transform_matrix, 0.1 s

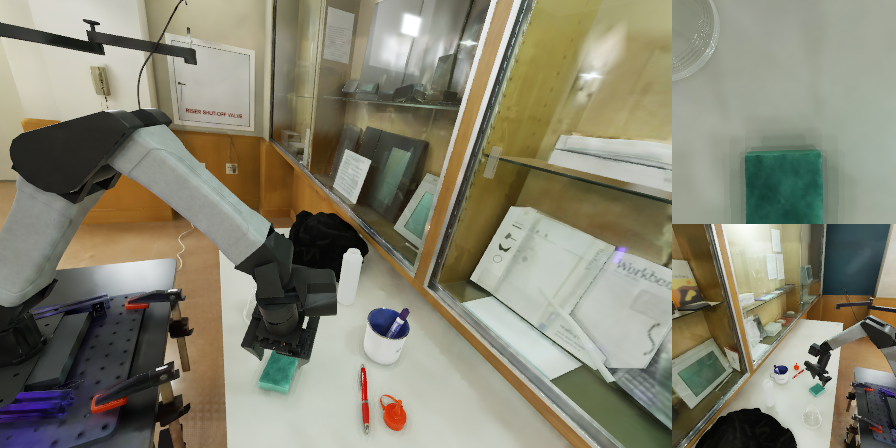R 391 -115 65, 24 34 -91, 83 -56 1, 74. Camera 283 -463 527, 43 80 -41, 90 -42 13
matrix: 0.511 0.825 0.241 0.391 0.754 -0.565 0.335 -0.115 0.413 0.010 -0.911 0.065; gripper: 0.074

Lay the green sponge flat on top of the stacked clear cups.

matrix: 0.509 0.824 0.248 0.398 0.755 -0.566 0.331 -0.105 0.413 0.019 -0.911 0.046
